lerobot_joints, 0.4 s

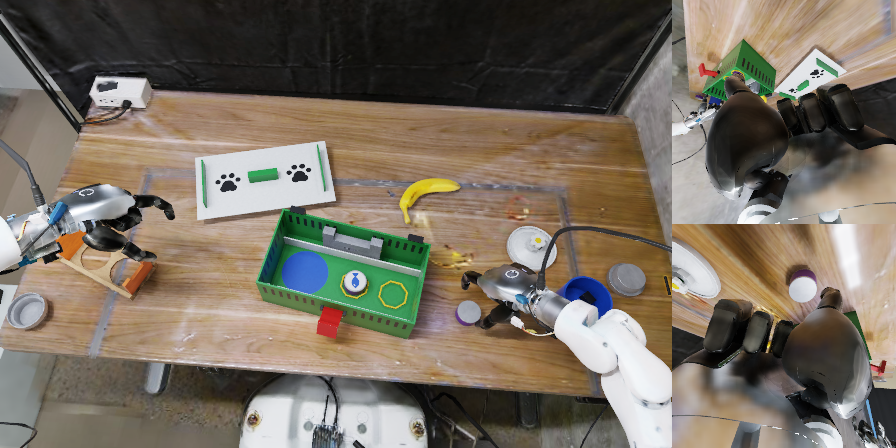R joints -75 -47 16 -111 -36 28 37, 433 -279 77, -4 16 -99, -97 -25 -1, 68, tips -36 -123 242, -33 -204 243, -7 -144 142, 13 -146 137, 32 -150 128. L joints 69 68 -17 -93 -6 -33 -45, 474 331 252, -9 -49 -87, 98 -18 0, 69, tips -41 130 234, -42 212 235, -12 153 144, 5 159 133, 24 162 123. Camera 111 -8 1038, 46 2 -89, 5 -100 0
{"right_j1.pos": -75.3, "right_j2.pos": -46.7, "right_j3.pos": 15.8, "right_j4.pos": -110.6, "right_j5.pos": -35.8, "right_j6.pos": 28.3, "right_j7.pos": 37.0, "right_grip.pos": 72, "right_thumb_x.pos": -35.8, "right_thumb_y.pos": -122.6, "right_thumb_z.pos": 241.6, "right_index_x.pos": -33.3, "right_index_y.pos": -203.6, "right_index_z.pos": 242.6, "right_middle_x.pos": -7.5, "right_middle_y.pos": -144.2, "right_middle_z.pos": 142.1, "right_ring_x.pos": 12.7, "right_ring_y.pos": -145.8, "right_ring_z.pos": 137.2, "right_little_x.pos": 32.1, "right_little_y.pos": -149.6, "right_little_z.pos": 127.9, "left_j1.pos": 68.6, "left_j2.pos": 68.1, "left_j3.pos": -16.9, "left_j4.pos": -93.0, "left_j5.pos": -6.2, "left_j6.pos": -33.3, "left_j7.pos": -44.8, "left_grip.pos": 73, "left_thumb_x.pos": -41.5, "left_thumb_y.pos": 129.6, "left_thumb_z.pos": 234.1, "left_index_x.pos": -42.3, "left_index_y.pos": 212.1, "left_index_z.pos": 235.1, "left_middle_x.pos": -12.3, "left_middle_y.pos": 152.7, "left_middle_z.pos": 144.3, "left_ring_x.pos": 5.3, "left_ring_y.pos": 158.6, "left_ring_z.pos": 133.1, "left_little_x.pos": 24.0, "left_little_y.pos": 162.3, "left_little_z.pos": 122.8}

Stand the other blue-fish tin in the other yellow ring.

{"right_j1.pos": -75.4, "right_j2.pos": -46.2, "right_j3.pos": 14.9, "right_j4.pos": -108.8, "right_j5.pos": -37.2, "right_j6.pos": 29.0, "right_j7.pos": 34.8, "right_grip.pos": 75, "right_thumb_x.pos": -35.8, "right_thumb_y.pos": -122.7, "right_thumb_z.pos": 241.6, "right_index_x.pos": -33.2, "right_index_y.pos": -203.4, "right_index_z.pos": 242.6, "right_middle_x.pos": -7.5, "right_middle_y.pos": -144.2, "right_middle_z.pos": 142.1, "right_ring_x.pos": 12.7, "right_ring_y.pos": -145.8, "right_ring_z.pos": 137.2, "right_little_x.pos": 32.1, "right_little_y.pos": -149.6, "right_little_z.pos": 127.9, "left_j1.pos": 68.6, "left_j2.pos": 68.1, "left_j3.pos": -16.9, "left_j4.pos": -93.0, "left_j5.pos": -6.2, "left_j6.pos": -33.3, "left_j7.pos": -44.8, "left_grip.pos": 76, "left_thumb_x.pos": -41.4, "left_thumb_y.pos": 129.8, "left_thumb_z.pos": 234.1, "left_index_x.pos": -42.1, "left_index_y.pos": 211.7, "left_index_z.pos": 235.1, "left_middle_x.pos": -12.3, "left_middle_y.pos": 152.7, "left_middle_z.pos": 144.3, "left_ring_x.pos": 5.3, "left_ring_y.pos": 158.6, "left_ring_z.pos": 133.0, "left_little_x.pos": 24.0, "left_little_y.pos": 162.3, "left_little_z.pos": 122.8}
